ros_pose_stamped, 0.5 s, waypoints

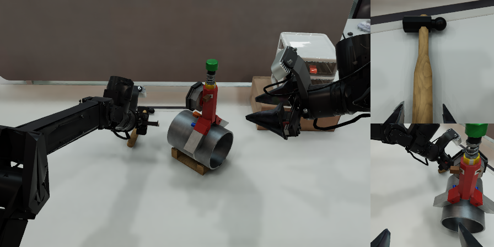R 425 -137 261, 39 82 -43, 90 -43 0, 63. L 641 148 38, 69 -11 -71, -16 -99 -1, 34. Camera -43 1 606, 77 0 -63, 0 -100 0
right_pose: {position: {x: 0.4253, y: -0.1369, z: 0.2605}, orientation: {x: -0.715, y: -0.449, z: -0.452, w: 0.287}}
right_gripper: {position: 0.0630}
left_pose: {position: {x: 0.6410, y: 0.1484, z: 0.0382}, orientation: {x: 0.922, y: -0.078, z: 0.378, w: 0.027}}
left_gripper: {position: 0.0339}

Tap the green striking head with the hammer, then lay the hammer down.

right_pose: {position: {x: 0.4255, y: -0.1370, z: 0.2604}, orientation: {x: -0.715, y: -0.449, z: -0.452, w: 0.287}}
right_gripper: {position: 0.0645}
left_pose: {position: {x: 0.6614, y: 0.1458, z: 0.0168}, orientation: {x: 0.923, y: -0.079, z: 0.377, w: 0.025}}
left_gripper: {position: 0.0334}
